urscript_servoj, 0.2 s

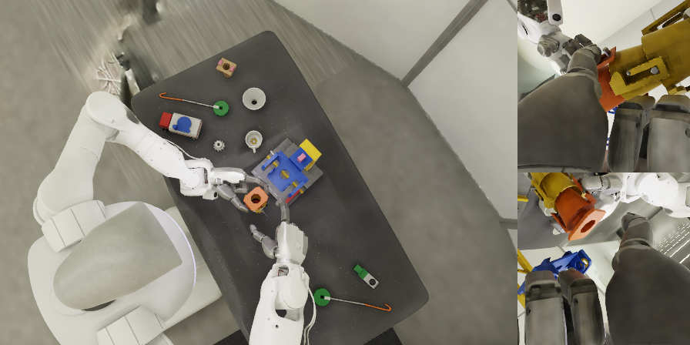R joints 121 -62 -33 113 -51 5 -2, 418 -69 289, -18 65 -74, -98 -21 5, 84, tips -60 -49 198, -58 -147 197, -23 -77 97, -4 -81 91, 15 -88 82. L joints 56 -50 -2 108 -44 -41 15, 415 -1 195, 19 -98 -9, 98 20 -10, 68, tips -53 60 200, -52 143 199, -21 75 100, -1 76 94, 18 83 84. Camera 385 -87 1322, 8 14 -99, 87 -50 0
servoj([2.1160, -1.0765, -0.5814, 1.9700, -0.8850, 0.0922, -0.0370]) # right
rq_move(29) # right
set_thumb([-0.060, -0.049, 0.198]) # right
set_index([-0.058, -0.147, 0.197]) # right
set_middle([-0.023, -0.077, 0.097]) # right
set_ring([-0.004, -0.081, 0.091]) # right
set_little([0.015, -0.088, 0.082]) # right
servoj([0.9748, -0.8729, -0.0393, 1.8921, -0.7754, -0.7229, 0.2611]) # left
rq_move(80) # left
set_thumb([-0.053, 0.060, 0.200]) # left
set_index([-0.052, 0.143, 0.199]) # left
set_middle([-0.021, 0.075, 0.100]) # left
set_ring([-0.001, 0.076, 0.094]) # left
set_little([0.018, 0.083, 0.084]) # left

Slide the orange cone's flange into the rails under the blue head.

servoj([2.1278, -1.0906, -0.5768, 1.9568, -0.8856, 0.1171, -0.0135]) # right
rq_move(23) # right
set_thumb([-0.060, -0.050, 0.198]) # right
servoj([0.9397, -0.8635, 0.0123, 1.8768, -0.8030, -0.6973, 0.2363]) # left
rq_move(189) # left
